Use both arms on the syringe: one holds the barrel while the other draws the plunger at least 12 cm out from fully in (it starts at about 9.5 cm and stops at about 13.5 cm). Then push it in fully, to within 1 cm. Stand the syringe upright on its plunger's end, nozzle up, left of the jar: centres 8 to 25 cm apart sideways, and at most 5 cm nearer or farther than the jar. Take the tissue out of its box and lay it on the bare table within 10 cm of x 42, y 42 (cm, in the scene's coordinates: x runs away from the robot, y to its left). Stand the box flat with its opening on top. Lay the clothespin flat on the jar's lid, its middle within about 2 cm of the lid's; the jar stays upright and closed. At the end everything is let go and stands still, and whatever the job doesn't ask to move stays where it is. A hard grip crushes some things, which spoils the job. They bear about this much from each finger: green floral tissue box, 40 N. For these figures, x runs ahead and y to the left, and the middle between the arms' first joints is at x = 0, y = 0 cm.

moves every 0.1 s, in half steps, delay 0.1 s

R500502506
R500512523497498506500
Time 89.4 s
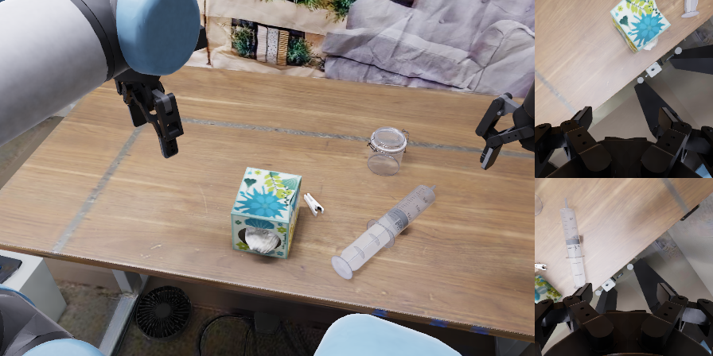C545 R580605349500600498562499421085 L457603371500600499562499422085

R502526547493498510500
R502544578489496517500
R499568606485494524500
R494592632480494528500
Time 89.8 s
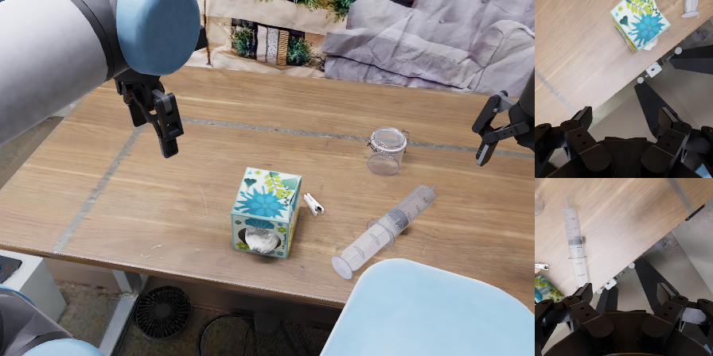C545 R581609358494600494563499422085 L457603371500600499562499422085

R487620650478494534500
R478646661473494536500
R467670664472494537500
R457690657470494536500
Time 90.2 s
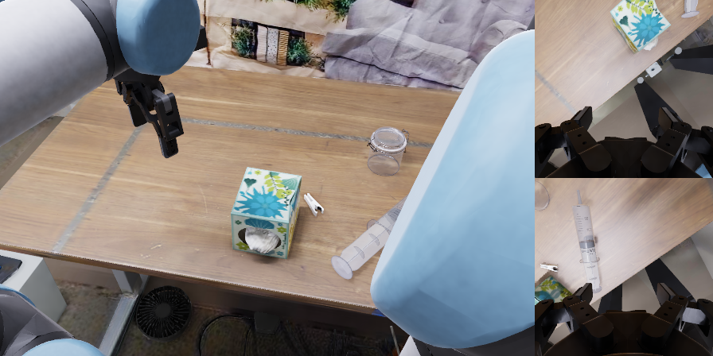C545 R579622374482597485565501424085 L457603371500600499562499422085

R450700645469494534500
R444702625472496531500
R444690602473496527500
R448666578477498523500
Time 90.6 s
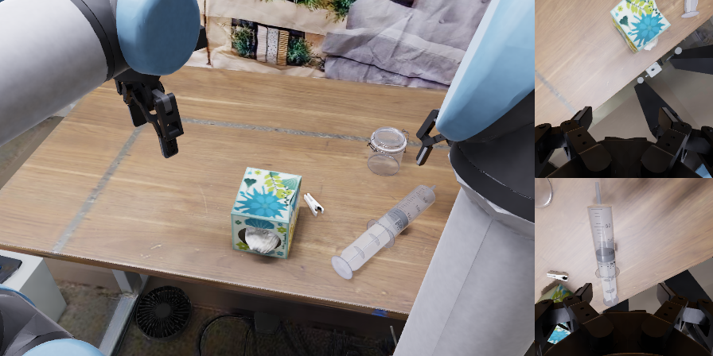C545 R573648392468591472567501425085 L457603371500600499562499422085

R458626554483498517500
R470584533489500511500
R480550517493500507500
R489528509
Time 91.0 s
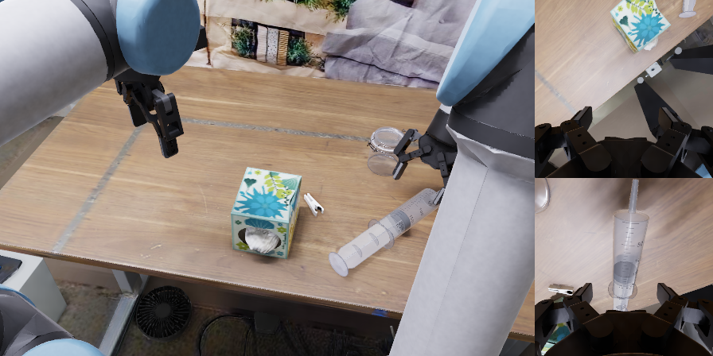C545 R569660398463587467567500426085 L457603371500600499562499422085

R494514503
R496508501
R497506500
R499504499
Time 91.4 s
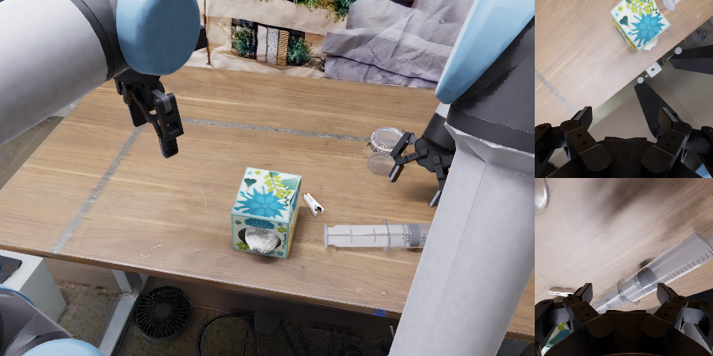C545 R568661398462586467567500426085 L457603371500600499562499422085

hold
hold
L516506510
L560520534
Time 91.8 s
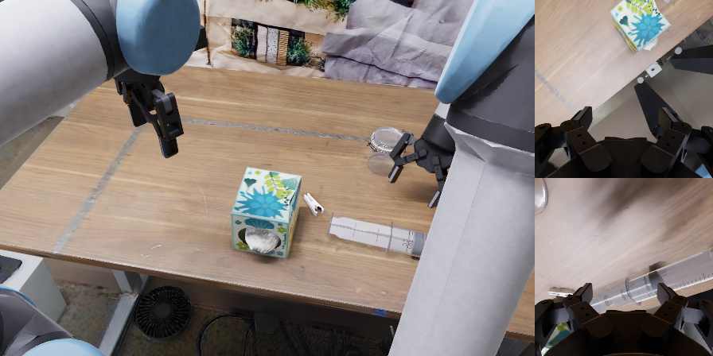C545 R568661398462586467567500426085 L457603372500600499562499422085

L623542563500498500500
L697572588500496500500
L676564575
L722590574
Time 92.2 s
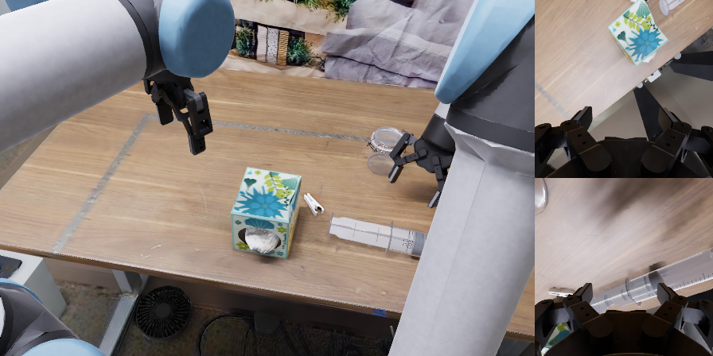C545 R568661398462586467567500426085 L472609379500600499563499422085

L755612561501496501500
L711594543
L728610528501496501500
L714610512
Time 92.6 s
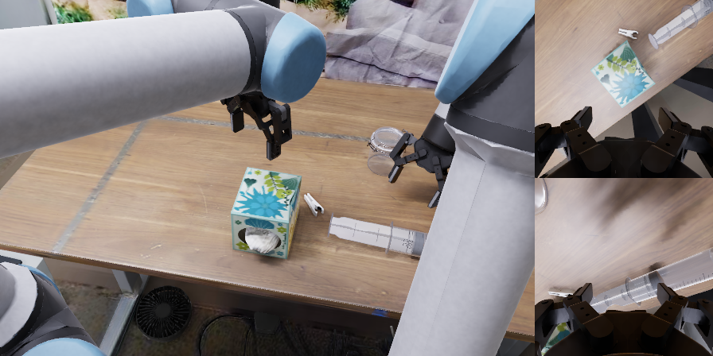C545 R568661398462586467567500426085 L499620386500600499564499423085

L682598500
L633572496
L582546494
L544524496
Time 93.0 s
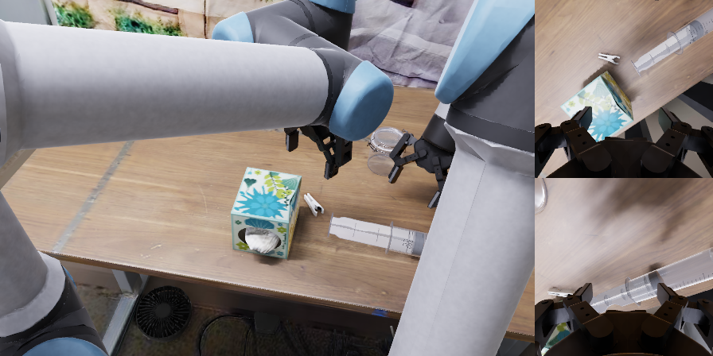C545 R568661398462586466567500426085 L519631387500600499565500424085

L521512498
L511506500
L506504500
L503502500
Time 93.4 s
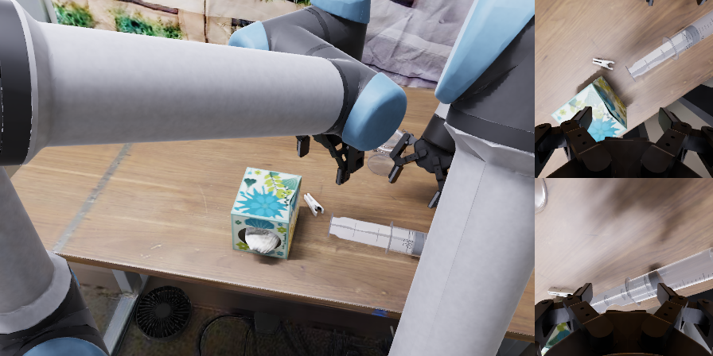C545 R568661398462586467567500426085 L521632387500600499565500424085

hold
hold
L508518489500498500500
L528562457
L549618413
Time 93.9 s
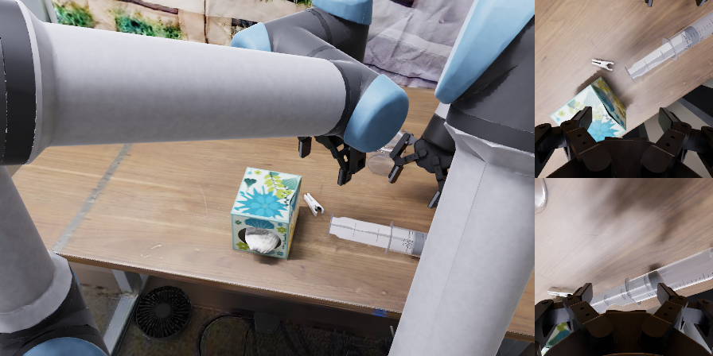C545 R568661398462586467567500426085 L523635385500600500565500424085

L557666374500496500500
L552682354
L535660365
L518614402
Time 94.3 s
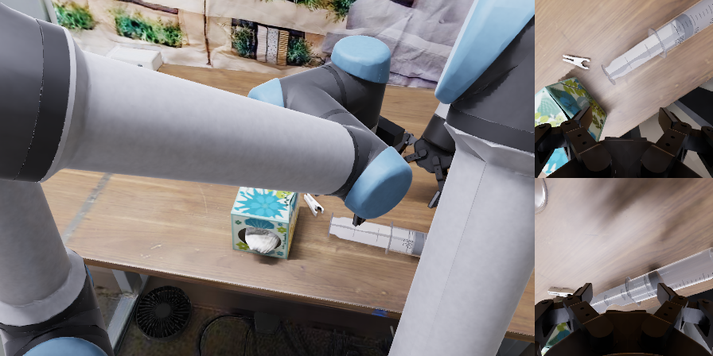C545 R568661398462586467567500426085 L530652372500600500566500425085

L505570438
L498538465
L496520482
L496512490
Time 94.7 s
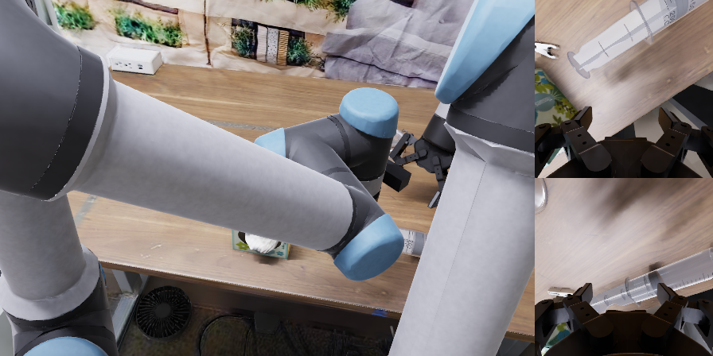C545 R568661398462586467567500426085 L531660364500600500567500425085

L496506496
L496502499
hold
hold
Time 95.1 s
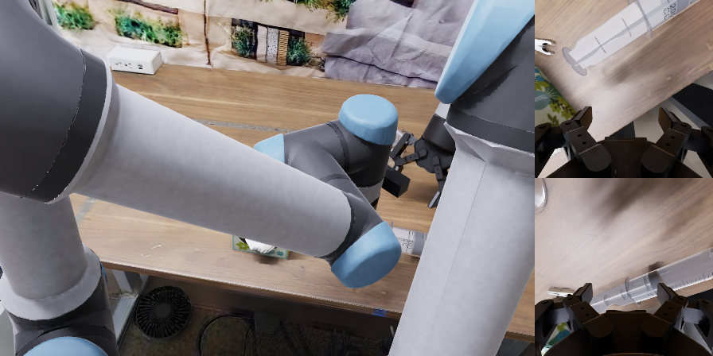C545 R568661398462586467567500426085 L531661364500600500567500425085

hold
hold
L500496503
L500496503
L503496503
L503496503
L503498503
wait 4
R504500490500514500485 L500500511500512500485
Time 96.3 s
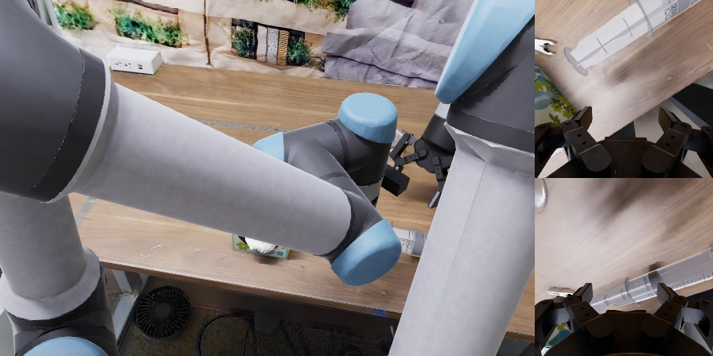C545 R568661398462586467567500426085 L531661364500600500567500425085

R507500479500526500485 L499500524500526500485
R510500476500532500485 L499502527500532500485
R511500469500540500490 L497502534500540500490
R514500466500546500492 L496504538500546500494
